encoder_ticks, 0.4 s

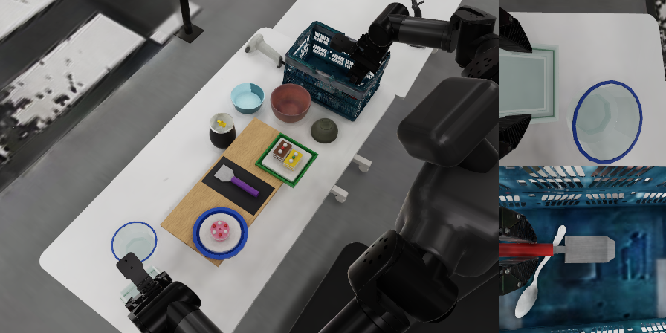R joints -33 -62 43 -70 -75 61 -4, 394 -519 47, 17 -1 -99, -5 -100 0, 17. L joints -29 54 -36 -78 57 48 -3, 522 414 69, 49 -11 -87, -21 -98 0, 76. Camera 91 552 1332, 28 -42 -86, -83 -55 0
1672,1342,2543,1253,1196,2744,2001,17,1719,2661,1636,1164,2693,2590,2019,76

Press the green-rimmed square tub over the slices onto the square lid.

1661,1323,2564,1221,1248,2738,2058,0,1716,2682,1647,1130,2721,2617,2035,35
